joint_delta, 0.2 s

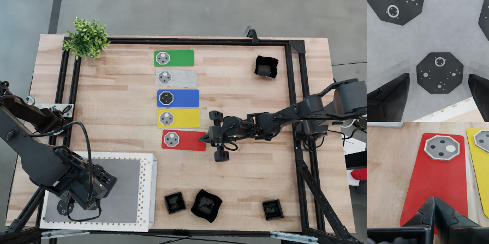R joints 7 99 29 32 0 1, -47 -76 31, -10 78 -62, 99 12 -1, 0. L joints -41 91 83 -83 1 77, -179 258 183, 0 1 -100, 47 88 1, 56. Camera -216 -15 938, 25 1 -97, 2 -100 -1

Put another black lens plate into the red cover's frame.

R497522497525499499500 L501501487513500503501
